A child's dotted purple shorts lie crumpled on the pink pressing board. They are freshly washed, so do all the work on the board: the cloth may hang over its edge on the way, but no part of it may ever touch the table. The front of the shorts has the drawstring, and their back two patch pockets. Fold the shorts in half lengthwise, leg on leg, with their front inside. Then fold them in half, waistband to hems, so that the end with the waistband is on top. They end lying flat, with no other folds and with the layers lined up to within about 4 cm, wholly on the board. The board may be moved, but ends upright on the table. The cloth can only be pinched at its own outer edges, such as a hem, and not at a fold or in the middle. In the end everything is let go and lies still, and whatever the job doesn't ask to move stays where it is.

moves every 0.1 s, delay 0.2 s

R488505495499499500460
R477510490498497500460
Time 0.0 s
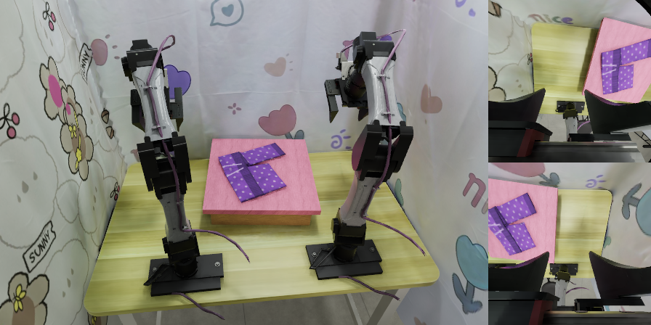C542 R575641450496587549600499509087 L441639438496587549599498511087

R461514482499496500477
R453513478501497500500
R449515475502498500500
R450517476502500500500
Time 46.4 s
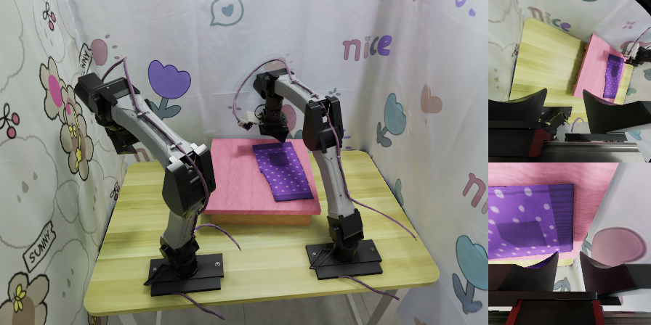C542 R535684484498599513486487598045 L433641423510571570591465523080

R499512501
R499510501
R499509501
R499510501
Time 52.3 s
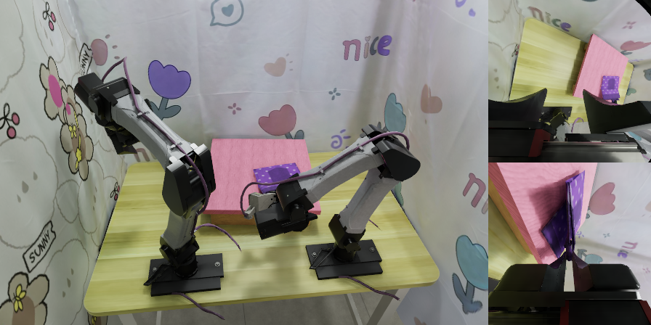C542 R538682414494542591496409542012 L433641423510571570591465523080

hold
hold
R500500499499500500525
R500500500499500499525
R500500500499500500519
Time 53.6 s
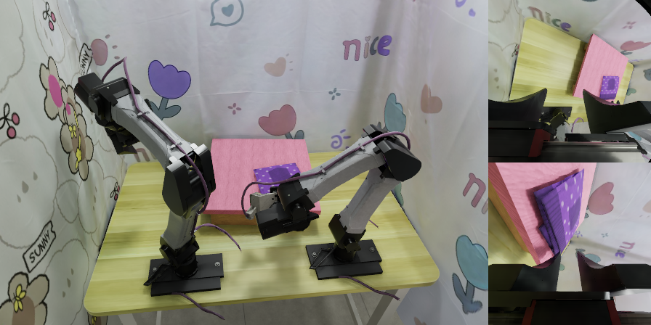C542 R540680415495541591492409541035 L433641423510571570591465523080

R496474495494508514540
R494478501489514519540
R493475509484522524533
R494470514481526525512
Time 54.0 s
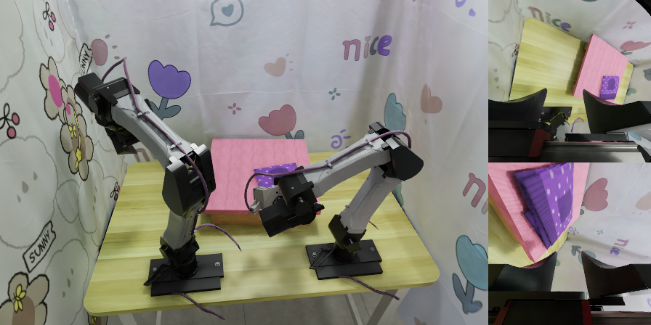C542 R542672413496543590495410543064 L433641423510571570591465523080

R493468515479526527507
R492469515479525529500
R491471515480523532500
R489473515482522534500
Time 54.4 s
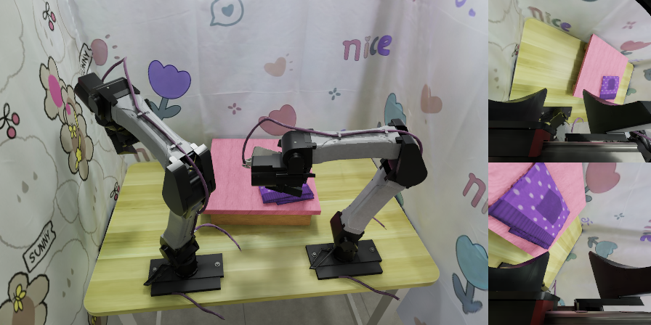C542 R541662418509558581535422552086 L433641423510571570591465523080

R487475515485520536500
R485477516487519538500
R484478517491518541500
R484477517495517543500
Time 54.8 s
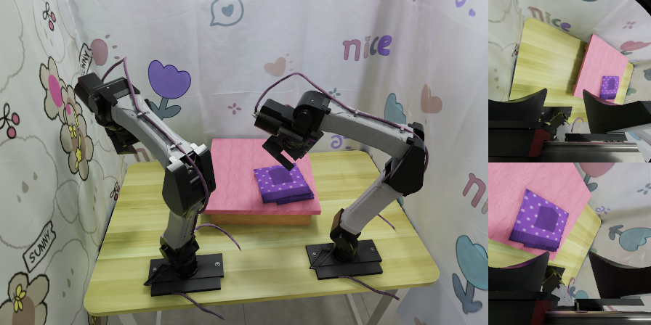C542 R539653425506572569573450546086 L433641423510571570591465523080

R485479513498514538500
R486480509499510532500
R488487504499506521500
R490492501498502513500
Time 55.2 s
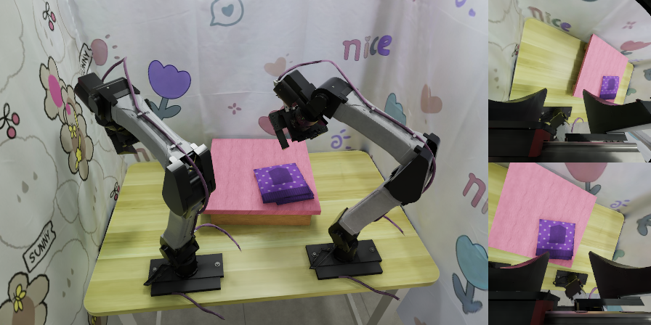C542 R536648432491572569594484530086 L433641423510571570591465523080

R492495500498501507500
R493495501499501506500
R494494501500501505500
R495494501500501505500
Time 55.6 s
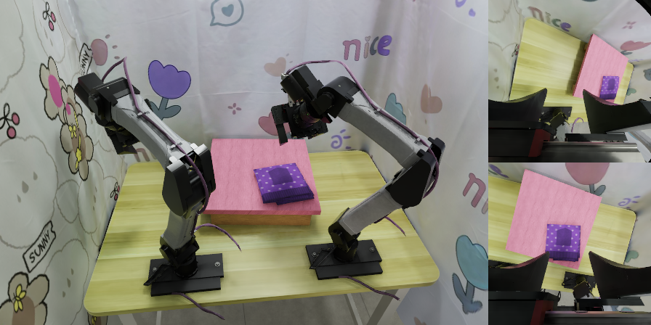C542 R534646432485572568596494527086 L433641423510571570591465523080

R496494502501501504500
R497495502
R498497501
R499498501
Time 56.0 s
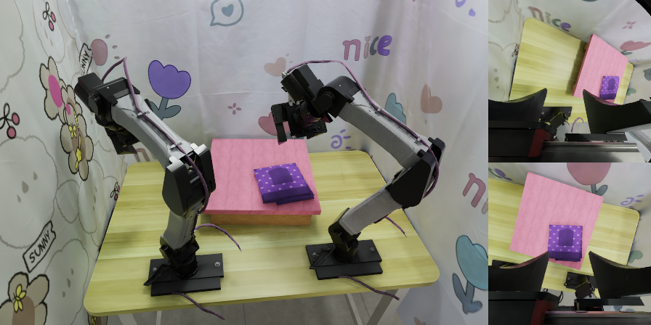C542 R533646432483571568596498526086 L433641423510571570591465523080

hold
hold
hold
hold
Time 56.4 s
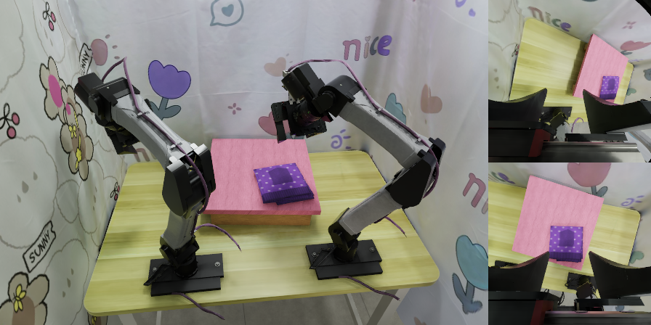C542 R533645432483571569597499526086 L433641423510571570591465523080

hold
hold
hold
hold
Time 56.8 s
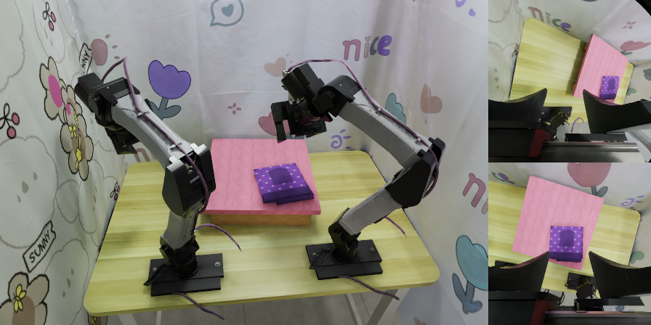C542 R533645432483571569597499526086 L433641423510571570591465523080

hold
hold
hold
hold
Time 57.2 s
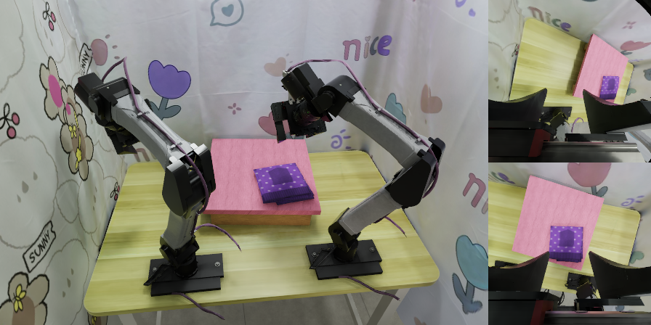C542 R533645432483571569597499526086 L433641423510571570591465523080

hold
hold
hold
hold
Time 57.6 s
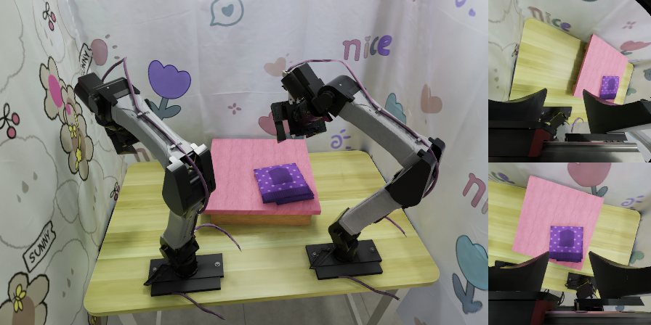C542 R533645432483571569597499526086 L433641423510571570591465523080

done
